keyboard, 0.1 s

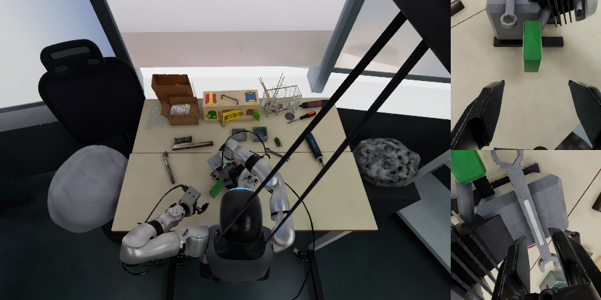R -5 919 508, -15 97 19, -74 -24 63, 24. L -107 913 333, 51 62 60, 77 -1 -64, 63. Camera 1061, -1 85 53, 100 1 0

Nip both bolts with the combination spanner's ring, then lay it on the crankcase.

R> d16 r9 w2 x1
